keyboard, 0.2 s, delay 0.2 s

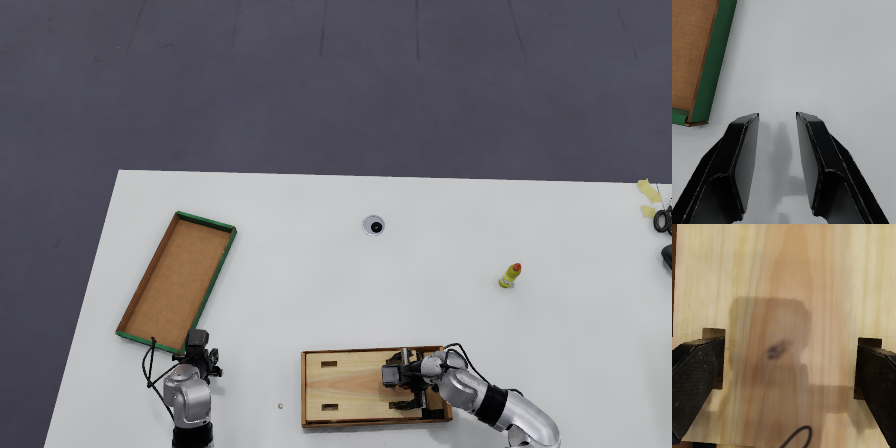R 99 1089 174, -48 88 -3, -4 1 100, 77. L -286 1069 237, 3 84 54, 100 0 -6, 24. Camera 1137, -2 89 45, 100 2 0

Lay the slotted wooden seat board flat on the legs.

R> d7 r24 w1 z5 L> a2 w1
